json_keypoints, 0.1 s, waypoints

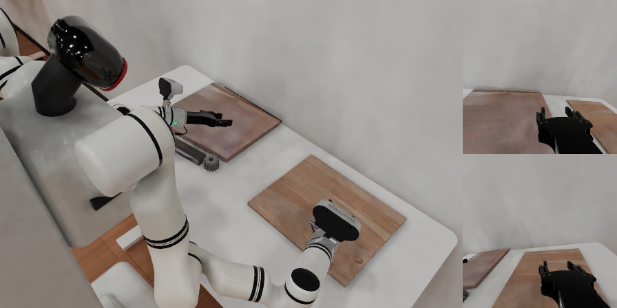R 412 -389 130, 90 21 -39, 12 -96 -24, 59. L 478 72 125, 85 -37 -37, -28 -92 28, 59. Camera -174 -562 894, 52 47 -71, 68 -73 1
{"right": {"points": [304.4, -414.3, 176.1, 407.3, -350.8, 139.2, 417.0, -427.2, 120.0]}, "left": {"points": [375.6, 116.2, 169.4, 467.0, 35.3, 136.5, 489.0, 108.2, 114.1]}}

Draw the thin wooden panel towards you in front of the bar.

{"right": {"points": [307.4, -433.4, 181.5, 403.0, -370.9, 127.4, 410.2, -447.9, 109.5]}, "left": {"points": [372.5, 76.5, 174.7, 454.1, -9.3, 130.4, 477.4, 62.4, 105.6]}}
